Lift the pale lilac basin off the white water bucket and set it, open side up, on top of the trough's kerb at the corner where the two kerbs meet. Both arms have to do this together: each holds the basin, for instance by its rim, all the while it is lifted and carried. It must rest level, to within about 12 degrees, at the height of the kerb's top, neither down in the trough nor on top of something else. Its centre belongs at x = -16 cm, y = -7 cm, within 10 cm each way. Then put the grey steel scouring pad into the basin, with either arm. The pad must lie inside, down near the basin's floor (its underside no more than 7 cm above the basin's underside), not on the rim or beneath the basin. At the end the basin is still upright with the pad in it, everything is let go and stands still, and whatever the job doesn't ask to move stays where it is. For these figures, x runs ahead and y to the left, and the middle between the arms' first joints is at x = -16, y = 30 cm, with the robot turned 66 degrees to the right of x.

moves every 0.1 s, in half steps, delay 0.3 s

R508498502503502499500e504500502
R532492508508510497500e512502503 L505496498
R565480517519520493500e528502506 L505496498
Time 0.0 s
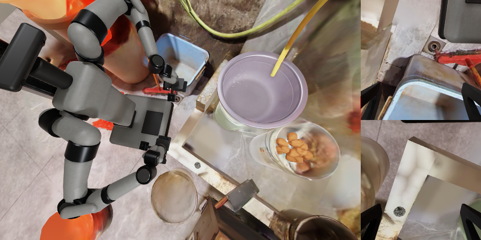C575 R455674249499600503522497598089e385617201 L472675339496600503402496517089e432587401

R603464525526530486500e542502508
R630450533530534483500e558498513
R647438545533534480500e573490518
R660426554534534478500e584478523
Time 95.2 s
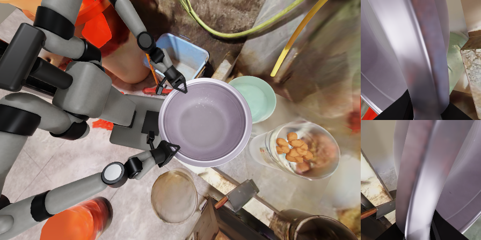C575 R480639251559576525555438556015e376563212 L489639318549577459464561571014e413559396

R528496511 L525498513
R528498511501498503490 L523500513
R528498511 L525498513499498502490
R524498509499498502490 L521498512
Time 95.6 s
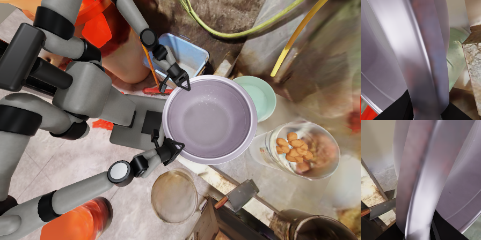C575 R485637253559576526553438558015e381563212 L494638320551576460464561570014e414559395

R523500508500498500490 L519500511501498503490
R526500510 L523500513
R527500512501498503490 L525500513499498502490
R527500512 L524500515
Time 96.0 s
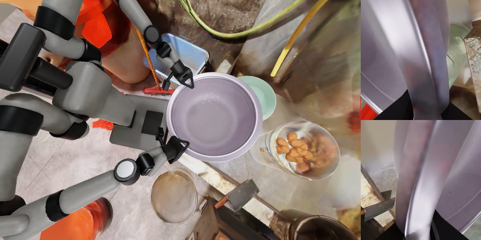C575 R490636255559576527553438558015e386564212 L498637323551576460463561570014e415559395

R525500512501498503490 L524502515499496502490
R526500510 L525500513
R527500512502498501490 L525500513
R524500511 L522500514
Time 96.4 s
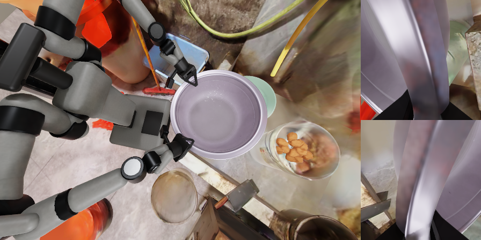C575 R496636257558576528552439559015e392565212 L502636325551576461462561569014e417559395

R524502511 L522502514502498501490
R525500513 L522502514
R525500513501498503490 L526502516
R527500512 L526500516499498502490
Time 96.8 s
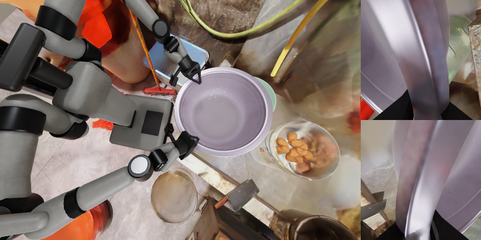C575 R501635259558576529551438560015e396566213 L507636327552576461461561569014e418560394

R527502512 L526502516
R526502514 L524504515
R525500513 L524504515501498503490
R521502512 L520504514
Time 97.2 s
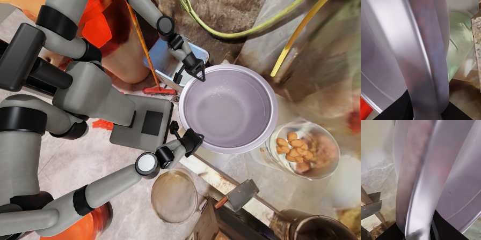C575 R506634262558576529551438560015e401567214 L512635330552576462461561569014e420560394

R522502510501498503490 L522502514
R525502513 L524502515
R526504514 L526502516
R526502516 L523504517
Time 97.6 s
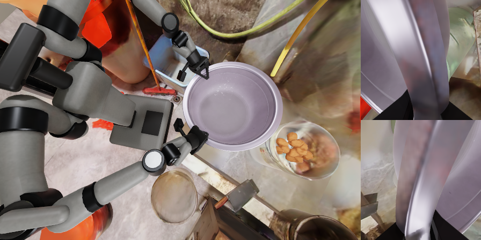C575 R511634264557576530551438560015e406569215 L516635332552576462460561568014e422561393

R524502515 L523504517501498503490
R524502515 L526504516
R526502514e524520505 L526504514
R523502513e523520504 L522504514
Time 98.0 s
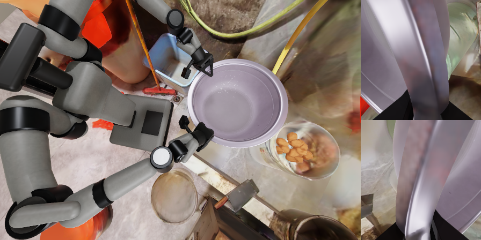C575 R516634267557576530550439561015e411571217 L521634335553576463460561568014e425562393

R521506512 L522502514
R523504513 L524504515
R526504516501498503490 L529502518
R526504516 L527502517
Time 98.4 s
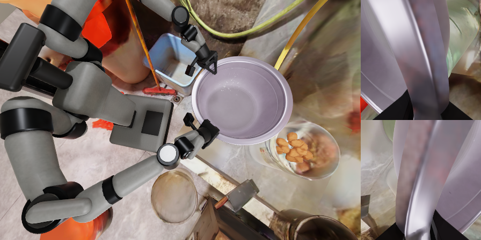C575 R521634270557577530551439561015e416574218 L525634338552577463459561568014e427563392

R524506515 L527504519
R525502518 L525504518501500503490
R525504518 L525506518
R519504515 L520506514
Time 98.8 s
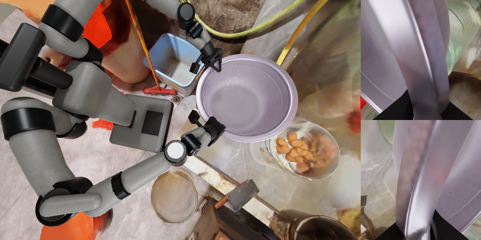C575 R526633272556577530551439561015e420576220 L531634340552577463459561568014e430564391

R519502515 L520506514
R523502517 L524506515
R525504518 L527504519
R525504518 L525506518
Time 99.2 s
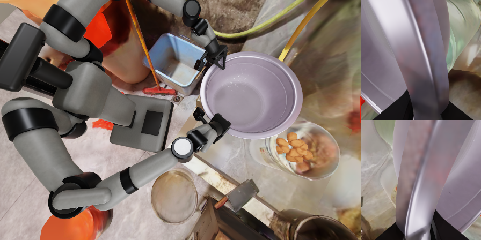C575 R531634275556577531551439561015e424578223 L535634343552577463458560568014e434566389

R524506520 L523508517
R523506517 L523508517
R523506517 L524506515
R519504515 L520506514
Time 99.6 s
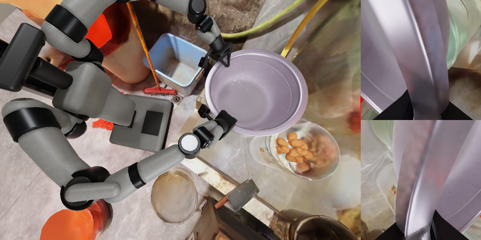C575 R536633278556577530551439561015e428579226 L540634346552577463459561568014e437568388

R518508517 L520510514
R518514517 L520516514
R521516516 L521518516
R521516516 L522518514
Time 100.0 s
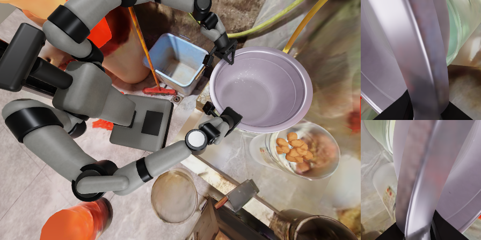C575 R541634281557577531550439561015e433582231 L545634349552577463459560568014e441570386

R523514517 L522516514
R520516518 L522516514
R518516517 L520518514
R515514516 L516516509
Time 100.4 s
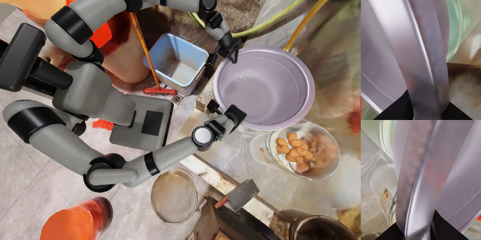C575 R546636284556577531551438560015e437585235 L550636352552577464459560568014e445574383

R508520510 L508522506501500503490
R503522508 L504524502
R503524503 L501526503
R503522503 L502524505
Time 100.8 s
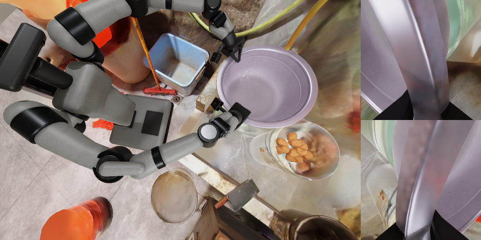C575 R550638286556577531551438560015e440587240 L554638354552577463459560568014e448577381

R503518503 L503520503
R502518501 L503516503
R504516502 L503514503
R501514503 L501516503
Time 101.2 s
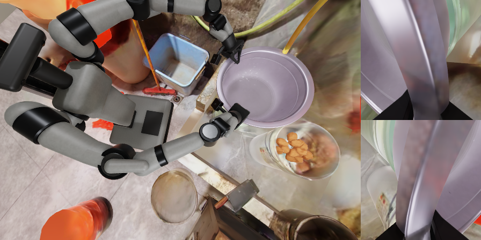C575 R550641287556577531551439560015e441589241 L555641355551578464458560568014e450579380

R501514503 L501516503
R501514503 L501514503
R501514503 L500514504
R501512503 L501514503
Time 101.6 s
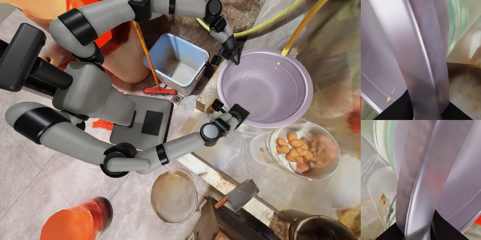C575 R551644287556577531551439560015e442590242 L555644355552578464458560568014e451581379

R501512503 L501512503
R502512501 L501514503
R502514501 L501512503
R501514503 L501514503
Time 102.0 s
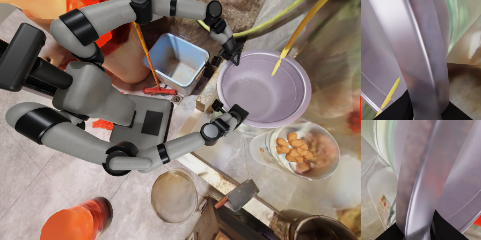C575 R551646288556577531551439560015e442591243 L556646356551578464458560569014e451582379

R501512503 L501514503
R501512503 L501514503
R501510503 L499510502
R499506502 L499506502
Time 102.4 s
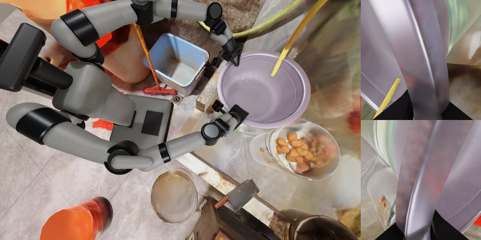C575 R552648288556577531551439560015e443592244 L556648356552578464458560568014e452583378

L497504501
hold
L498504499
L498504499
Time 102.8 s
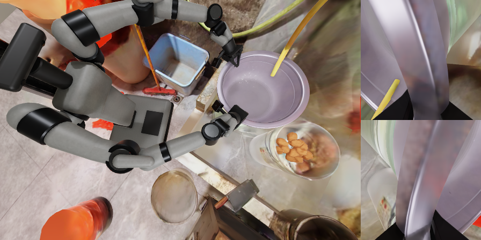C575 R552649288556577531551439560015e443593244 L557649356551578464458560569014e453584378

L498504499
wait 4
R500502500502500501534 L500500500500500500534
R500500500502500501534 L500500500500500500534
R502496501504502502528 L500502500500500500528
R503494503504502502508 L497508501499500502508
R501496503 L497508501
R501494503 L498504499
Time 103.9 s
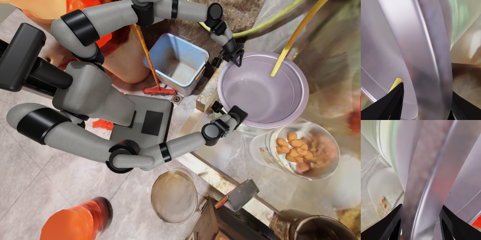C575 R552650288556577531550439562041e443593245 L557648356552577464459560569040e453583377

R501496503
R495488496501500498511 L493494501500500500540
R487480494500500500511 L488484508500500500540
R484476486500500500506 L485478513500498500528
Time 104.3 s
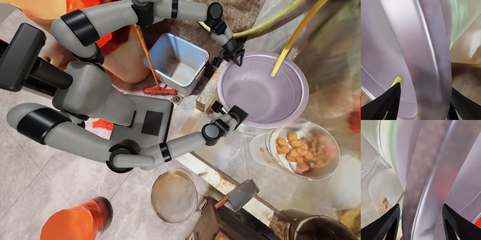C575 R552650288555578531551439561048e443593244 L557648356552577464459560569047e452583378

R486474478 L489470519500498500509
R485476480 L489472515
R484478482 L484476510
R485476484 L482478510
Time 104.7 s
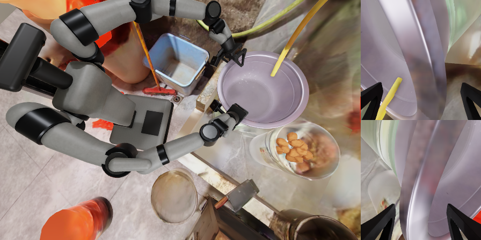C575 R549646288555577533551438560058e441591241 L555646357552577463459560569087e450581380

R486476483 L485476513
R484478482 L486476516
R483476484 L485478513
R483476484 L483478512
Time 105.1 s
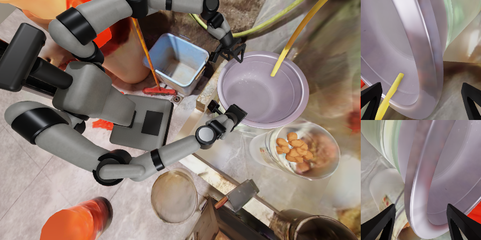C575 R546642286555577533551438560058e438588237 L552641359552577463459560569088e447578382

R484476482 L483476512
R483478484 L485476513
R484478482 L483476512
R483476484 L484478510
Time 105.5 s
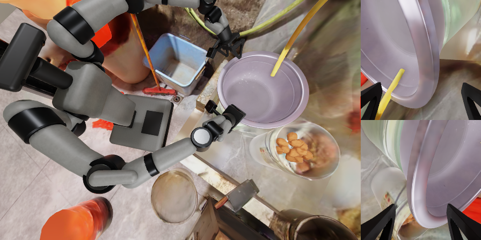C575 R543637284555577533551438560058e435585233 L549637361552577463459560569088e444575385

R485476484 L484478510
R491488487 L490486507
R497498492 L494496504
R497502497 L496502500
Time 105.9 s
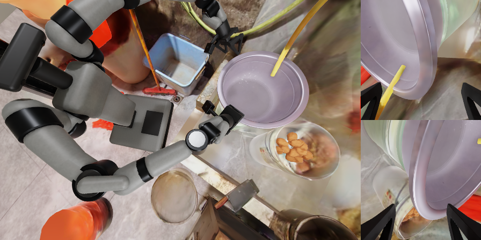C575 R540633282555577533551438560058e433582230 L547633363552577464459560569088e442572387

L496502498
R499502497 L496502498
R498502495 L496502500
R500500496
hold
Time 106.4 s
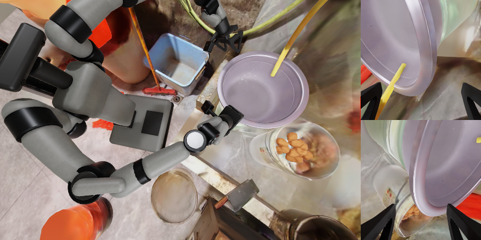C575 R539631281555577532551438560058e431580229 L546631364552577464459560569088e440571387

hold
hold
hold
R493500492
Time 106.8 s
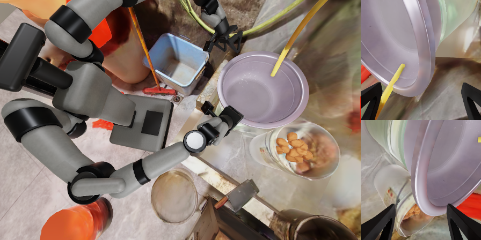C575 R539631281555577532551439560058e431580229 L546631364552577464459560569088e440571387

R484500486
R482500481
R484498482
R487498485
R488498488
R491498491
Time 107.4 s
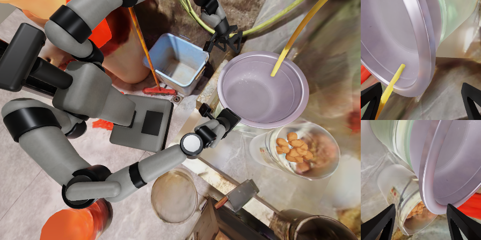C575 R536632278554578531552440561058e429579227 L546631364552577464459560569088e440571387

R493498492
R492496494
R492498494
R492498494
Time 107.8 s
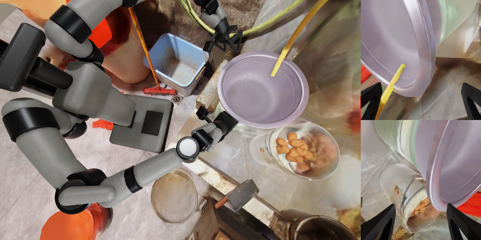C575 R533632275554578531552440561058e426578225 L546631364552577464459560569088e440571387

R494498495
R494498495
R493498497
R493498497
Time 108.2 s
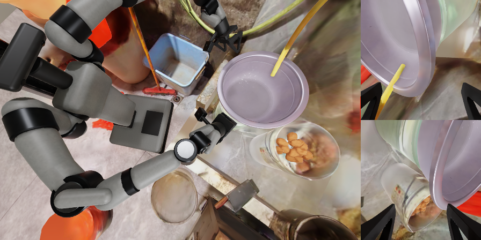C575 R532632274554578531552440561058e425577224 L546631364552577464459560569088e440571387

R493498497
R494498495
R493498497
R491498496
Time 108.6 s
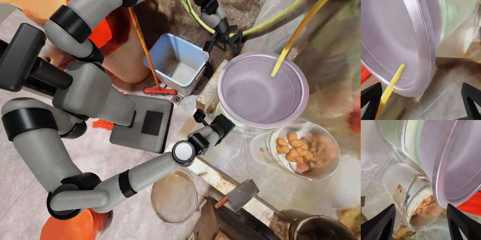C575 R530632273555578531552440561058e423577223 L546631364552577464459560569088e440571387

R491498496
R495498498
hold
R498498504
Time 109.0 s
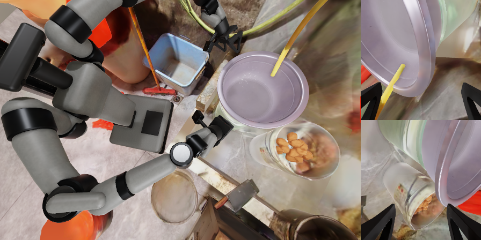C575 R529632271555578531552440561058e422576222 L546631364552577464459560569088e440571387

R498498504
hold
hold
R503506499502504501500e503504499
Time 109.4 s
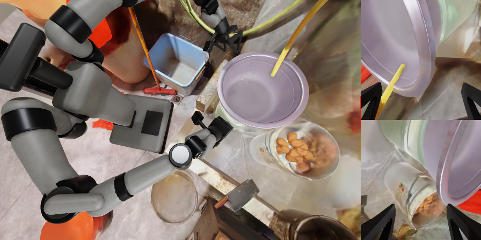C575 R529632270555578531552440561058e421576221 L546631364552577464459560569088e440571387

R508526493505512504500e508520497
R516558485508522510500e513542495
R515596476515532520500e520568494
R508626473519542526500e520586494
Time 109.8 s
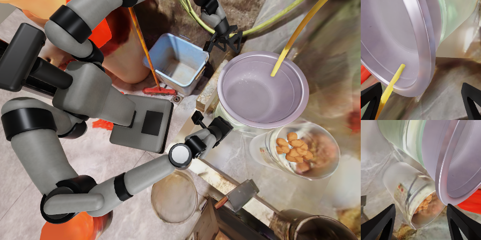C575 R529632270556577531552439559058e422577221 L546631364552577464459560569088e440571387

R495654467522550534500e518602495
R476678465523554541500e512614499
R452694469525558547500e503622503
R427706473524560553500e494626508
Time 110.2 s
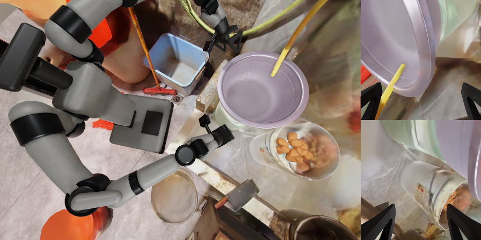C575 R532649264553581525572441536058e424590220 L546631364552577464459560569088e440571387

R401708481524558557500e483624514
R381696496523556559500e476616520
R370678506522552558500e470606522
R369652517520544553500e468592523
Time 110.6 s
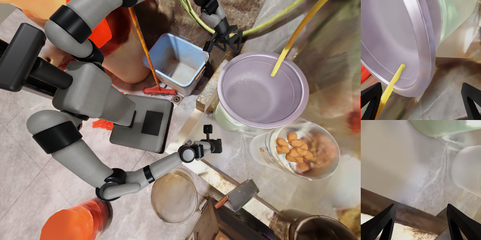C575 R523686256535591520594466492058e424612220 L546631364552577464459560569088e440571387

R380620522516538547500e468576523
R404586522512528536500e474556519
R442550517508516521500e483534512
R478518510505506509500e495514506
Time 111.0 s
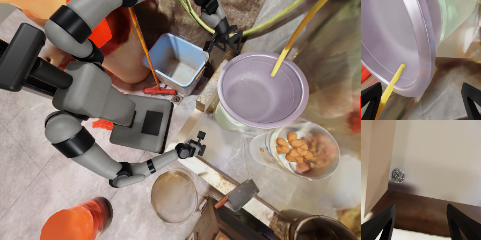C575 R502715256510597524592500460058e419630223 L546631364552577464459560569088e440571387

R498502504
hold
R498500504
hold
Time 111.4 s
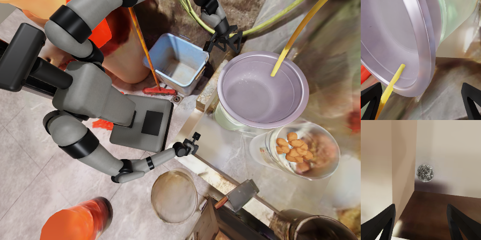C575 R488727258497596528584518449058e415638225 L546631364552577464459560569088e440571387

hold
hold
hold
hold
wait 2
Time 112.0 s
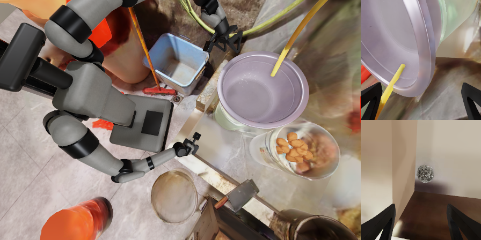C575 R488727258497596529584518449058e415638226 L546631364552577464459560569088e440571387

R503512503502500501493
R504524506501500503493
R507528510
R505528513
R504520511
R501522507502500501500
R505526504
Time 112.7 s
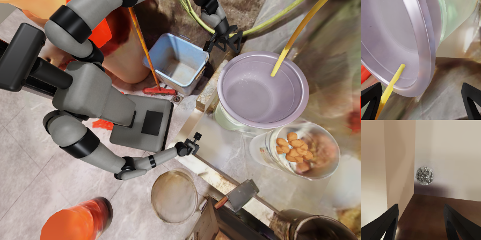C575 R489731259496595529583520448051e417639229 L546631364552577464459560569088e440571387

R502530505
R500530509502498501500
R501522507
R500520504
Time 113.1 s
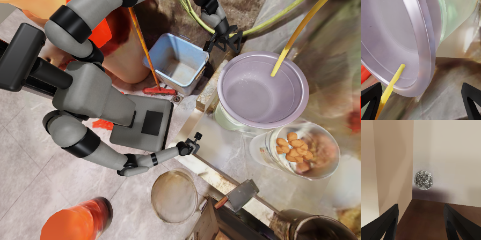C575 R490736260495595530583521448051e419641232 L546631364552577464459560569088e440571387

R502526505
R498532504500498500500
R498532505
R499520506502498501500
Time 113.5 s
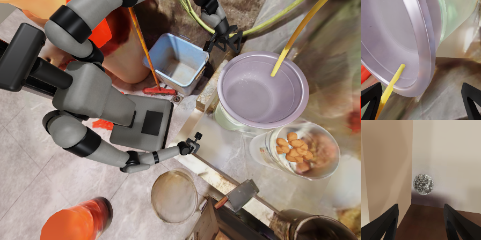C575 R490740261495595531583522448051e421643236 L546631364552577464459560569088e440571387

R502518505
R501520503
R498522504
R498522505
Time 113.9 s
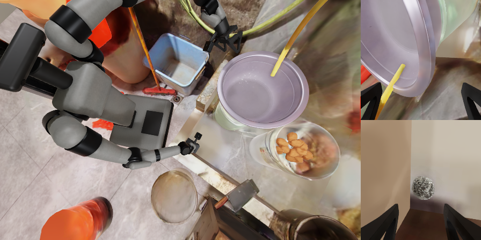C575 R490746261493595532582523448051e423644240 L546631364552577464459560569088e440571387

R498520504
R501518503
R501514503
R501512503
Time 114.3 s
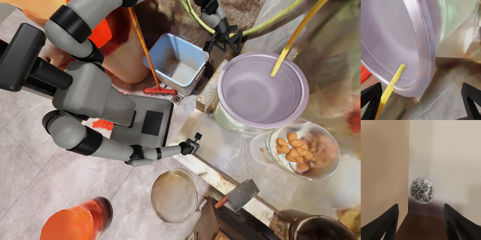C575 R490749262493594532582524449051e424645243 L546631364552577464459560569088e440571387

R501512503
R500514500
R501514503
R501512503
